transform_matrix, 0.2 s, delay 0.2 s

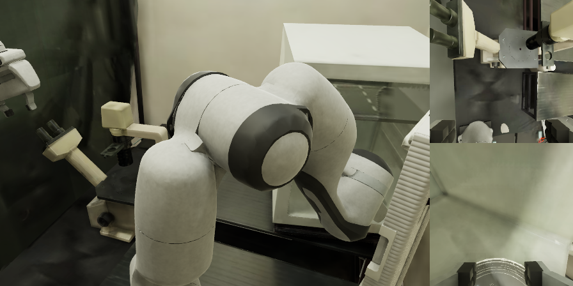R 495 -581 274, 54 -46 -71, -71 -70 -7, 42. L 302 301 482, 0 -35 -94, 0 -94 35, 78. Camera -312 -458 847, 82 29 -49, 33 -94 0
right matrix: 0.462 -0.707 0.535 0.495 -0.538 -0.703 -0.464 -0.581 0.705 -0.074 -0.706 0.274; gripper: 0.042
left matrix: 1.000 0.001 0.001 0.302 0.001 -0.938 -0.347 0.301 0.000 0.347 -0.938 0.482; gripper: 0.078

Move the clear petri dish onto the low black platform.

right matrix: 0.466 -0.722 0.512 0.469 -0.556 -0.689 -0.465 -0.580 0.688 -0.069 -0.722 0.272; gripper: 0.043
left matrix: 1.000 0.001 0.000 0.302 0.001 -0.937 -0.349 0.301 -0.001 0.349 -0.937 0.483
